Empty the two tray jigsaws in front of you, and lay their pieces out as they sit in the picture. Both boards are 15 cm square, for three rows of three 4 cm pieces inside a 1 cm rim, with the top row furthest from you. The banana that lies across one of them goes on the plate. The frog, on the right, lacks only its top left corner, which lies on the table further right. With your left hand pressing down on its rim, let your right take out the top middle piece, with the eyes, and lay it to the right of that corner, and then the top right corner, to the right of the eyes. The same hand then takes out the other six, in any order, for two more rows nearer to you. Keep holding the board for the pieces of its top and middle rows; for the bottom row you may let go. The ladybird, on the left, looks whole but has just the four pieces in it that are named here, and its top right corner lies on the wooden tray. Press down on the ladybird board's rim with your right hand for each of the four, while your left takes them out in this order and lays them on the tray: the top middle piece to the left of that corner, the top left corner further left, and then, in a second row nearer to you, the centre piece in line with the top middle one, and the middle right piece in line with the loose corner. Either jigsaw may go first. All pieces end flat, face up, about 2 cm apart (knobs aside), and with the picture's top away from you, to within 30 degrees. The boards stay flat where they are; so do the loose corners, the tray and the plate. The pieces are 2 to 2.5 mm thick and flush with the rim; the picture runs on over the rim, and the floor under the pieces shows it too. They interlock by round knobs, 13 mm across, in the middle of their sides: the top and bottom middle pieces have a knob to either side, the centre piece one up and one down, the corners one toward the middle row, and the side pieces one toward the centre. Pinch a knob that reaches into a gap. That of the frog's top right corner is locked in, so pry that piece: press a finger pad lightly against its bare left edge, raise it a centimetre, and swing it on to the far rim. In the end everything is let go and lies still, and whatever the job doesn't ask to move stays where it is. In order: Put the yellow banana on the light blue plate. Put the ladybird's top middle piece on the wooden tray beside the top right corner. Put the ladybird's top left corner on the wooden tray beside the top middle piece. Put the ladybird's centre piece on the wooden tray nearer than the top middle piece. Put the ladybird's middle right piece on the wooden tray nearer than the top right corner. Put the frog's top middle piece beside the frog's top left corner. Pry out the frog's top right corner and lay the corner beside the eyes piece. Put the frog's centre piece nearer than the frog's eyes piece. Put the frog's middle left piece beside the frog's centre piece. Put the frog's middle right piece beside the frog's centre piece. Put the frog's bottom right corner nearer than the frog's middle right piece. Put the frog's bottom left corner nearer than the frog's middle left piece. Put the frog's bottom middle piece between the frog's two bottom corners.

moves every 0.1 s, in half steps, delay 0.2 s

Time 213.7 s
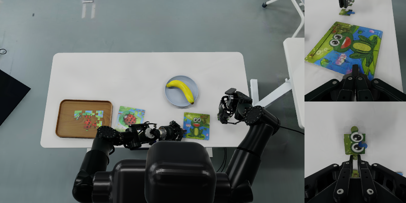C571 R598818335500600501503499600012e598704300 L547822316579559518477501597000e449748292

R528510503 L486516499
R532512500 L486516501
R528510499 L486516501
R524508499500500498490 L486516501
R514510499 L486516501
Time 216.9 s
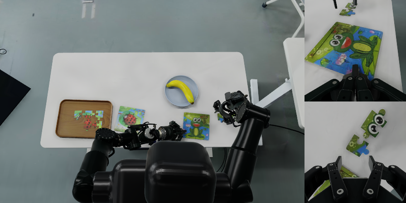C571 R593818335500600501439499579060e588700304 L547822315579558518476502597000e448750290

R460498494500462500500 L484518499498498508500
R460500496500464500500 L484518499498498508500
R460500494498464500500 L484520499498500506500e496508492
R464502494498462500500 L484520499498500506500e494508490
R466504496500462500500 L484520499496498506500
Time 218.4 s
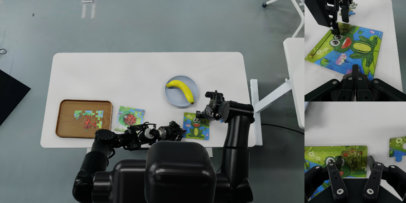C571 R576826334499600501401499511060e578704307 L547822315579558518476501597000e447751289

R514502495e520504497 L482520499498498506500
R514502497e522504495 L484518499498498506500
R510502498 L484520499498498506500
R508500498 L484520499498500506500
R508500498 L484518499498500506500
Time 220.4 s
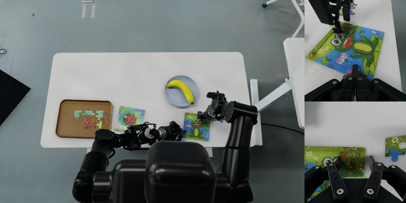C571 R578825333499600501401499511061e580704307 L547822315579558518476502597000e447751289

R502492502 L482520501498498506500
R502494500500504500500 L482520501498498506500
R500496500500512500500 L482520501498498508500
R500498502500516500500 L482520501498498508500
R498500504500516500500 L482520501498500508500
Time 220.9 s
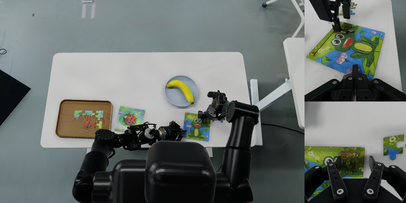C571 R579824333500600501401499515061e581703307 L547822315579558518476502597000e447751289

R498500504500516500500 L482520501498500506500
R498500500500516500500e514504497 L482520501498498506500
R498500500500516500500e514502497 L482520501498498506500
R496500498500516502500 L482520501498498508500
R494504500500516502500 L482520501498498508500
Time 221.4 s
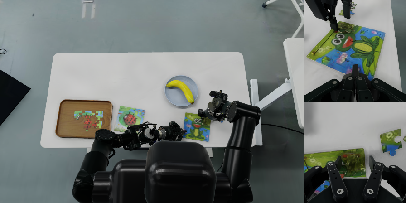C571 R579823333500600501404500529061e582703306 L547822315579558518477502597000e447751289

R490506500500516502500 L482520501498498508500
R486506499500512502500 L482520501498498506500
R482504497500508502500 L482520501498498506500
R478502495500508502500 L482520501498498506500
R474502495498508502500 L482518501498498508500
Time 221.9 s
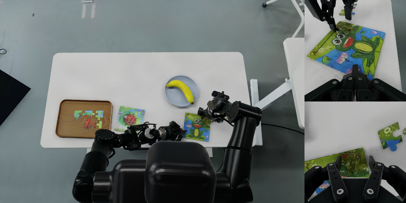C571 R578824333501600501409500541061e583704306 L547822315579558518477502597000e447751289

R478502497 L482518501498498508500
R484502503500506502500 L482520501498500506500
R490502500500508502500 L482520501498500506500
R490502500 L482520501498498506500
R490500500 L482518501498498508500
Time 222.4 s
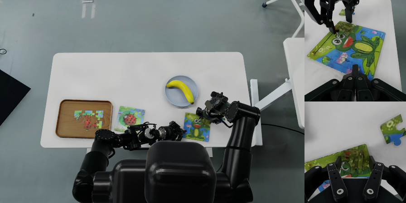C571 R576825332501600500412501547061e582704306 L547822315579558518477502597000e447751289

R490500500 L482518501498498508500
R490500500 L482520501498498506500
R490500500 L482520501498498506500
R492500500 L482520501498498506500
R494500500 L484518501498498506500
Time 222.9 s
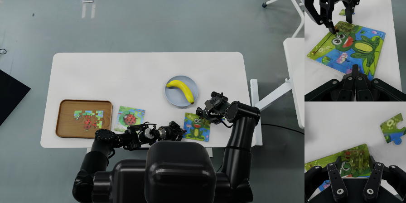C571 R576825332501600500412500547061e582704306 L547822315579558518476502597000e447751289

L482518501498498506500
L482520501498498506500
L482520501498498506500
L484520501498498506500
R502500500500508500469 L484518501498498508500
R502500500500516500469 L482518501498498508500
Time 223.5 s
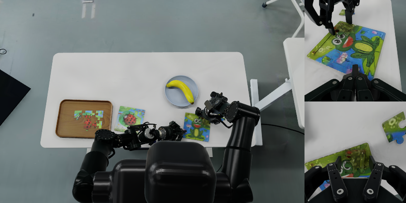C571 R575825332500600500412500548056e582704306 L547822315579558518476502597000e447751289

R506500498500512500480 L482518501498500506500
R506500498500504500491 L482520501498500506500
R504498498500500500491 L484520503498498506500
R504496500500500500491 L484520503498498508500
R514474501500494498490 L482518501498498508500
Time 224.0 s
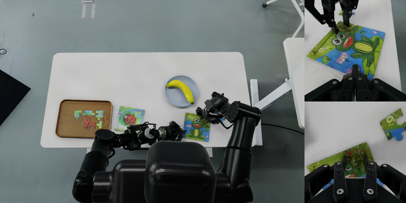C571 R575825332500600501415499553039e583703306 L547822315579558518477502597000e447751289

R524456501502488498490 L482518501498498508500
R550466506504484498490 L482520501498498506500
R572484506502484498490 L482520501498500506500
R580494504500486496490 L482520501498498506500
R580498504502486496490 L482520501500498506500
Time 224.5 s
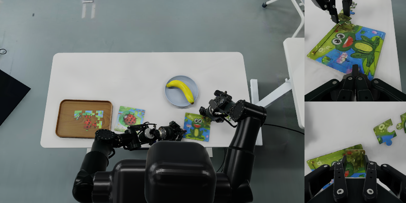C571 R584818333500600502409500541039e587699305 L547822315579558518477502597000e447751289

R580502502502486498490 L482520501500498506500
R582502500500486498490 L482520501498498508500
R554502497500494498490 L482518501498498508500
R554500499500494498490 L482518501498500508500
R566500501500486498490 L482520501498500506500
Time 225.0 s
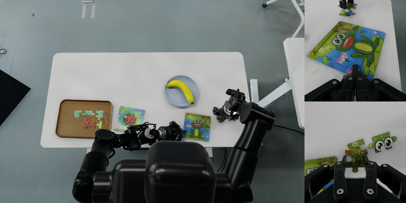C571 R600818335501600503405500530039e594700302 L547822315579559518476502597000e447751289

R584502500502486496490 L482520503498498506500
R554502497500494498490 L484520501498498506500
R554502495500492496490 L484520501498498506500
R566500501500486496490 L482518501498498506500
R580502498500486496490e531528482 L482518501498498508500
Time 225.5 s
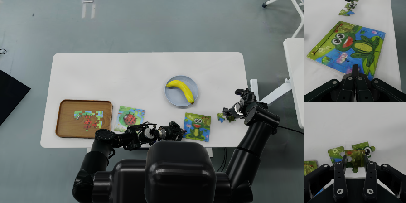C571 R614818336502600505402501518039e599704300 L547822315579558518477502597000e447751289

R556502497500492498490e523520485 L482520501498498508500
R544506494500494500490 L484520501498498506500
R542508498500490498490 L484520501498498506500
R546510494500490496490 L482520501498498506500
R538508494500492496490 L482518501498498506500
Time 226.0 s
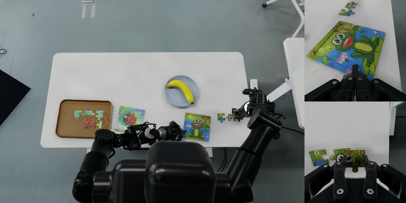C571 R626819337502600506400502508039e602709297 L547822315579558518477502597000e447751289

R532506494500494498490 L482518501498498506500
R522510497 L482520501498498506500
R514516493500498498490 L484520501498498506500
R506518494498496498490 L484520501498498506500
R504516496 L482518501498498508500
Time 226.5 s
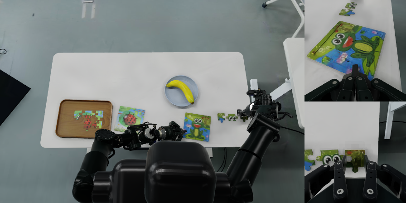C571 R631821337503600507400502504039e603714296 L547822315579558518476502597000e447751289

R504516496498496498490 L482518501498498508500
R504514494 L482520501498500506500
R504508496 L482520501498500506500
R506502496e508500494 L482520501498498506500
R504500496e508496496 L484518501498498508500
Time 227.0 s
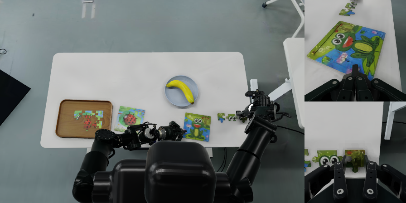C571 R631824337503600507400503501039e603718296 L547822315579558518477502597000e447751289

R506500496 L484518501500498508500
R506500494 L482520501500498506500
R504500498 L482520501498498506500
L482520501498498506500
L482518501498500508500
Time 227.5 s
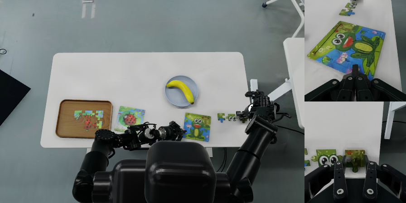C571 R631824336503600506400503501039e603718295 L547822315579558518476502597000e447751289

L482518501498500508500
L484520501498498506500
L484520501498498506500
L484520501498498506500
L482518501498498506500
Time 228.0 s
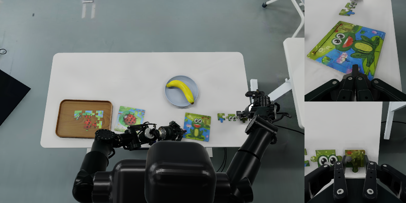C571 R631824336503600506400503501039e603718295 L547822315579558518477502597000e447751289

L482518501498498506500
R500498500502500500514 L482520501498498506500
R500496500502500500508 L484520501498498506500
R488476503500502500505 L484520501498498506500
R480458503 L482518501498498508500
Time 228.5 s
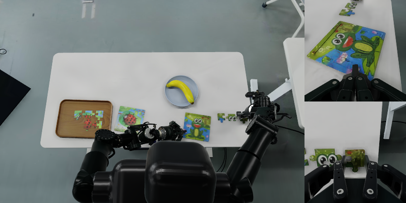C571 R631824336503600506400503501048e603716295 L547822315579558518476502597000e447751289

R454466504500502502500 L482518501498498508500
R436484501500504502500 L482520501498500506500
R426494498 L482520501498500506500
R424496500500502502500 L482520501498498506500
R424496500 L482518501498498508500
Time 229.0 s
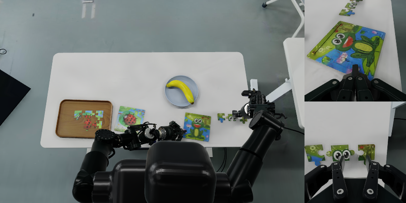C571 R620819335503600505400503504048e602706297 L547822315579558518477502597000e447751289

R422498498500502502500 L482518501498498508500
R422498498e488484507 L482520501498498506500
R422498498498502502500e486488507 L484520501498498506500
R422498498 L484520501498498506500
R426498496500500502500 L482518501498498506500
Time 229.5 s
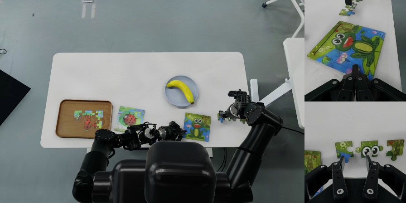C571 R602818333502600503400502508048e598701300 L547822315579558518476502597000e447751289

R422498496498502502500 L482518501498498506500
R424498496 L482520501498498506500
R422498496500500502500 L484520501498498506500
R424500494498502502500 L484520501498498508500
R428500496 L482518501498500508500
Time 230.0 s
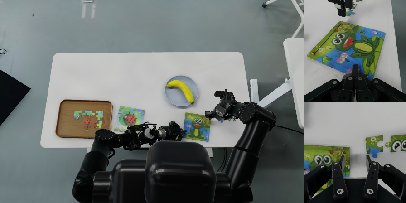C571 R582818332501600502401500511048e591699303 L547822315579558518476502597000e447751289

R454498498 L482518501498500508500
R462498496 L482520501498498506500
R464500496500502500500 L482520501498498506500
R460500496 L482520501498498506500
R470500497 L482518501498498506500
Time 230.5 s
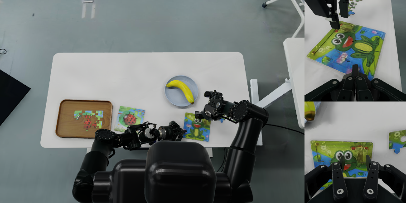C571 R571818331500600501401500512048e586699305 L547822315579559518477502597000e447751289

R474498497500502500500 L482518501498498506500
R482498497 L482520501498498506500
R490504498 L484520501498498506500
R494512500 L484520501498498506500
R496516498 L484518501498498506500
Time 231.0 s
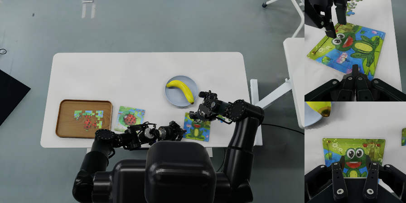C571 R566819331500600501401499514048e583701306 L547822315579558518477502597000e447751289

R496516496 L482518501498498506500
R496514498 L482520501498498508500
R496508498 L482520501498498508500
R498502498 L482518501498498506500
L482518501498498506500
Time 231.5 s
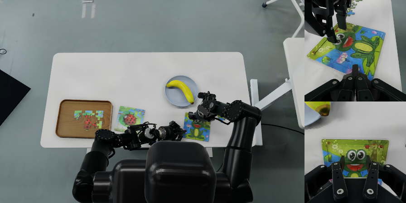C571 R565822331500600501401499514048e582703306 L547822315579558518476502597000e447751289

L484520501498498506500
L484520501498498506500
L484520501498498506500
L482518501498498506500
L482518501498498508500
L482520501498498508500
L484520501498500506500
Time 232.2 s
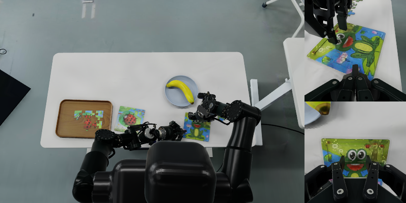C571 R565822331500600501401499514048e582703306 L547822315579558518476502597000e447751289

R500504500498500500475 L484520501498500506500
R500506500498502500475 L482518501498498506500
R500512500500502500484 L482518501498498508500
R500514498 L482520501498498508500
R500514498 L484520501498498506500
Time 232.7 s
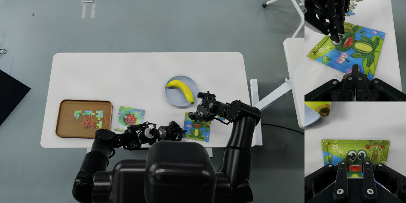C571 R565823331500600501401500514024e582704306 L547822315579558518476502597000e447751289

R500514498 L484520501498498506500
R500510498 L482520501498498506500
R500504498 L482518501498498506500
L482518501498498506500
L482520501498498506500
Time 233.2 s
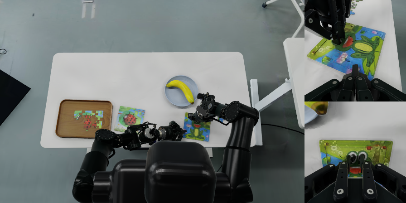C571 R565825331500600501401499514023e581706307 L547822315579558518476502597000e447751289

L482520501498498508500
L482520501498500508500
L484518501498500506500
L484518501498498506500
L482520501500498506500
L484520501500498506500
L484518501498498506500
L482518501498498508500
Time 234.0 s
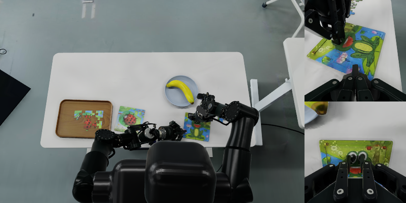C571 R565825331500600501401499514023e581706307 L547822315579558518477502597000e447751289

L482520501498498508500
L484518501498500506500
L484518501498500506500
L482520501498498506500
L482520501498498506500
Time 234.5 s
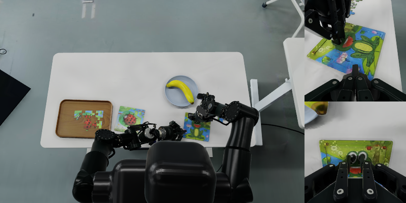C571 R565825331500600501401499514023e581706307 L547822315579558518477502597000e447751289

L484518501498498506500
R500500500500500500476 L484518501498498508500
R500500500500500500476 L484518501498498508500
R500494498498500500487 L484518501498498506500
R502492498498500500488 L482518501498498506500
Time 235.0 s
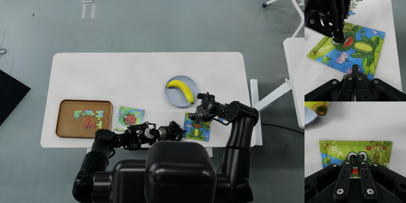C571 R565825331500600501401499514012e582705307 L547822315579559518476502597000e447751289

R502486498500500500488 L482518501498498506500
R502480498500500500488 L484520501498498506500
R512470499 L484520501498498506500
R522460501500498500490 L484518501498498506500
R550472504500496498490 L482518501498498506500
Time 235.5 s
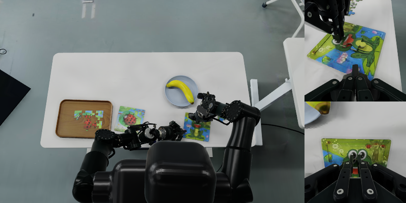C571 R566820330499600500401499514012e584702306 L547822315579559518476502597000e447751289

R568488503500496500490 L482520501498498506500
R570496501 L482520501498498506500
R570498499500498500490 L482518501498498506500
R574498498 L482518501498498506500
R574498496500498498490 L482520501498498506500
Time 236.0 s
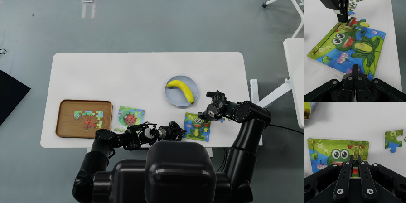C571 R581818331499600501400499509012e591699303 L547822315579558518476502597000e447751289

R574498496 L484520501498498506500
R576500498500498500490e543506478 L484520501498500506500
R574500498e541508478 L484518501498500508500
R572500496500500500490 L482518501498498508500
R570498497500498500490 L482520501500498508500
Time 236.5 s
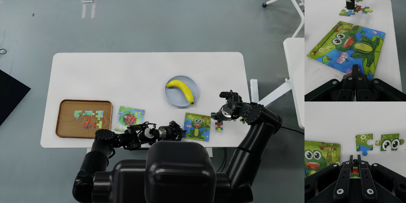C571 R598818331499600501400499505012e599700299 L547822315579559518477502597000e447751289

R570498497500498500490 L482520501498498506500
R544500498 L482518501498498506500
R536506496500500498490 L482518501498498506500
R532512496 L482520501498498506500
R534512494498498498490 L484520501498498506500
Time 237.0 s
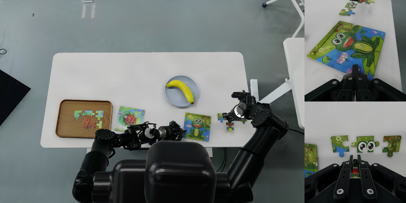C571 R610818331499600501400499503012e604702296 L547822315579559518477502597000e448751289

R528510495 L484520501498498506500
R520508497 L484518501498498506500
R510510498 L482518499498498506500
R504512498 L482520499498498506500
R500514498500498500490 L484520501498498506500
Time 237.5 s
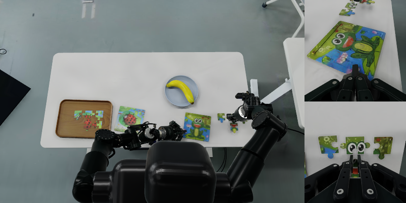C571 R615821330500600501400500502012e604706296 L547822315579558518476502597000e448751289

R500516498 L484520501498500506500
R500514500 L484520499498500508500
R500508500 L482520501498498508500
L482518499498498508500
L482518499498498506500
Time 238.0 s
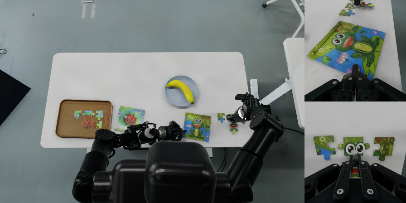C571 R616824330500600501400500502012e604708296 L547822315579558518477502597000e448751289

L484520501498498506500
L484520501498498506500
L484520501498498506500
L482520499498500506500
L482520499498500506500
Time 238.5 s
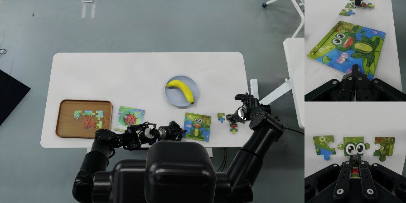C571 R616824330500600501400500501012e604709296 L547822315579558518476502597000e447751289

L482520501498498508500
L482520501498498508500
R500498500500500500514 L484518499498498508500
R500496500500500500509 L484518499498498506500
R498482500500510500506 L482520499498500506500
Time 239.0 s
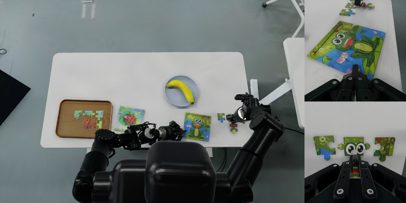C571 R615824330500600501400500501013e604708296 L547822315579559518476502597000e447751289

R496468500500520500500 L482520501498500506500
R482470499500530500500 L484520501498498506500
R472476497500538500500 L484518501498498508500
R458488494500538502500 L482518499498498508500
R452494494500538500500 L482520499498500506500
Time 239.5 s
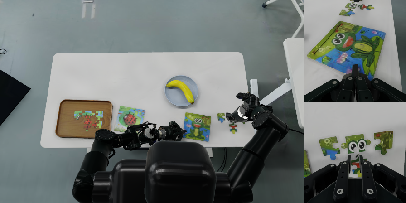C571 R612819329500600500403500522020e605703296 L547822315579558518476502597000e447751289

R447498491500538500500 L484520501498500506500
R446498493500536500500 L484520501498498506500
R445498491500538500500 L484518501498498508500
R445498491500538500500 L482518501498498508500
R445500489498536502500 L482520499498498506500
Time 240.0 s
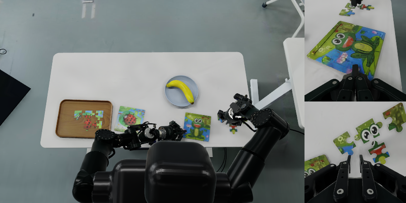C571 R599818328500600501417500556020e603700297 L547822315579558518476502597000e447751289

R445500491498536502500 L484520499498500506500
R445500491498538500500 L484520501498500506500
R443500491500538500500 L482520501500498506500
R443500491500536500500 L482518501500498508500
R443500489498536500500e471496515 L482518499498498508500
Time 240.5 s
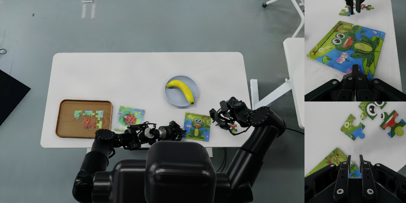C571 R586818325500600502442499582020e600700299 L547822315579558518477502597000e447751289

R443500489498536500500e469498518 L482520499498500506500
R447498491500536500500 L484520501498500506500
R445500491500536502500 L484520501498498506500
R445502491498538500500 L484520501498498508500
R449506488498538500500 L482520499498498508500
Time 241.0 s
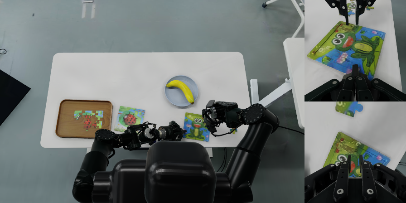C571 R571818323501600501478499597020e595701302 L547822315579558518477502597000e447751289

R455508490500532500500 L482520499498498508500
R473506489498520500500 L482518499498500506500
R484512493498520502500 L482520499498500506500
R490518496500526500500e484510507 L482520501498500506500
R492520494498524500500e478508509 L484520501498498506500
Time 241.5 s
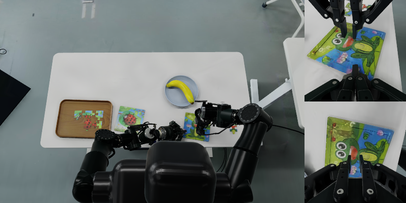C571 R563820322501600501504499600020e592704303 L547822315579558518477502597000e447751289

R496512498500510500500 L484520501498498508500
R500510500500504500500 L484520501498498508500
R502514496498506500500 L482520501498498508500
R500516496500506500500e480502507 L482518501498498508500
R500516498500506500500e478500509 L482518501498498506500
